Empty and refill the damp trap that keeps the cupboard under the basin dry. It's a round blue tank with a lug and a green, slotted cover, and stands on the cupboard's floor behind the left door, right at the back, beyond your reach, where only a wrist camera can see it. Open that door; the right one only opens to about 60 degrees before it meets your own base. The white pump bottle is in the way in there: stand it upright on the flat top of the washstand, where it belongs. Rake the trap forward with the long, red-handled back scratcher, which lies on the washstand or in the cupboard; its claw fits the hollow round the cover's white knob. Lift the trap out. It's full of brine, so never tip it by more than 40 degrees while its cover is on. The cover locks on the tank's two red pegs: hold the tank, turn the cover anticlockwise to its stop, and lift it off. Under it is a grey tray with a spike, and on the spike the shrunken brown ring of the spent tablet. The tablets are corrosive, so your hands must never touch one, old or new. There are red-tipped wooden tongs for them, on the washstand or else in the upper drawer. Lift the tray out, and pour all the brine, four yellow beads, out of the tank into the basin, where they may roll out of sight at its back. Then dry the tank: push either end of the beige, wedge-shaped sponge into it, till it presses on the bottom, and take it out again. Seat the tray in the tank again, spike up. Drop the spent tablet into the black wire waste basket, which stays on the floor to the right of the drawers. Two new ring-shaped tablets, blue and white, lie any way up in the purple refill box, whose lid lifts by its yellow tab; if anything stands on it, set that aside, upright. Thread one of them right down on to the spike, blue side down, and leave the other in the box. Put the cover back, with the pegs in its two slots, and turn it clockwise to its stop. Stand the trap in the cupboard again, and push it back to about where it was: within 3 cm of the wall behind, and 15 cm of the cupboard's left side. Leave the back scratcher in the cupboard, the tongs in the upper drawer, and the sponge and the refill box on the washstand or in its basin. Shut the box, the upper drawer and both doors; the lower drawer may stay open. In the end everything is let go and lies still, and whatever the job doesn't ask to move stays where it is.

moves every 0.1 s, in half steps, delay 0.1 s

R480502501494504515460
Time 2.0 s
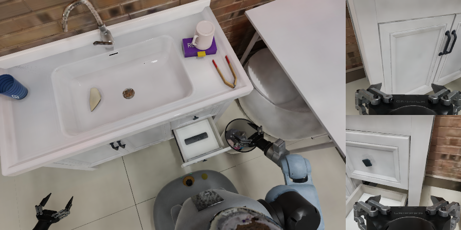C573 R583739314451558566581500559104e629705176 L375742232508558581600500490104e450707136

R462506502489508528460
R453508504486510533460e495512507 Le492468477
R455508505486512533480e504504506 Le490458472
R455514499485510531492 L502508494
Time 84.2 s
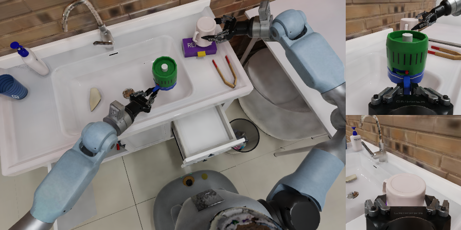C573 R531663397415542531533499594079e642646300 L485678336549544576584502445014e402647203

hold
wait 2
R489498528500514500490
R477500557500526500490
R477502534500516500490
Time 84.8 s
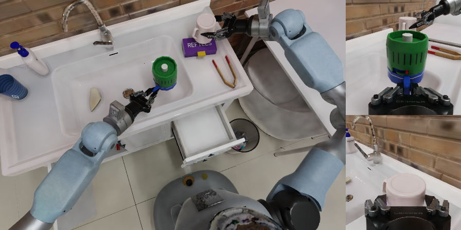C573 R530662402417542537540499592079e641646300 L485678336549544576584502445014e402647203

R479506535498516499490
R480504559498526499490
R480502539501516498490e477482514
R482504540501518498490e475478514
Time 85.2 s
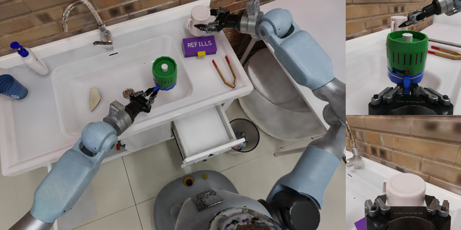C573 R524663411423542548552499585079e636646304 L485678336549544576584502445014e402647203

R487504564501528498490
R482504538498516499490
R483506541498518499490
R487504564500528500490
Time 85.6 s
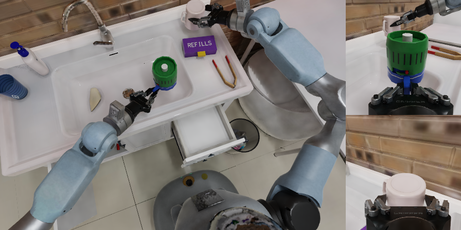C573 R521663420431542559564499577079e630643307 L485678336549544576584502445014e402647203

R482506540500516500490e465482518
R489534521500508500490e482488508
R505558526502508496490
R500568517499506497490
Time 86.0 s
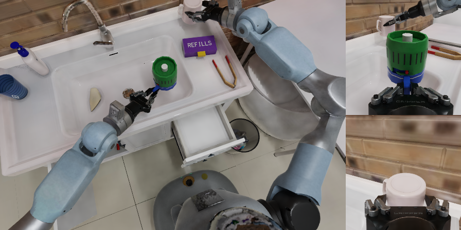C573 R518665428437541566572499569079e625642310 L485678336549544576584502445014e402647203

R501554509
R504536506
R503528503
R503526503
